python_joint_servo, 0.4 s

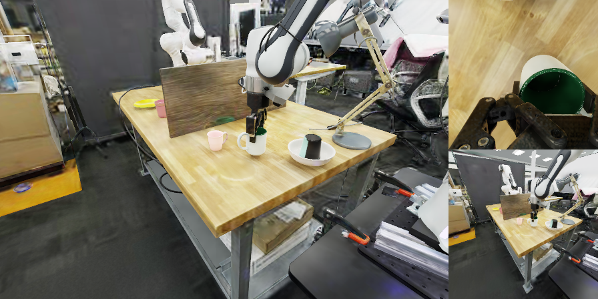R joints -14 27 19 -127 -17 152 -11, 545 52 81, 0 -1 -100, -46 89 -1, 74. Camera 15 567 439, 71 -50 -49, -59 -81 -2
arm.servo_j([-0.251, 0.463, 0.323, -2.221, -0.303, 2.655, -0.188])
arm.gripper.move(0.074)

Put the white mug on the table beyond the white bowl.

arm.servo_j([-0.266, 0.496, 0.327, -2.189, -0.324, 2.651, -0.249])
arm.gripper.move(0.035)
